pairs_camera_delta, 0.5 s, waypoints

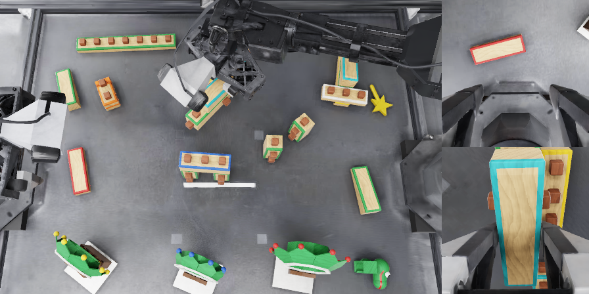R 4 -122 763, 1 29 96, -74 -64 19, 31. L -279 20 612, 13 29 95, -1 96 -30, 56. Camera 806, 0 -29 -96

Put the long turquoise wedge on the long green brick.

R: position x=-13 y=-27 z=+19 rotation rx=+0.0 ry=+0.6 rz=+0.3 grip=-31 | L: position x=+0 y=+0 z=+0 grip=+1
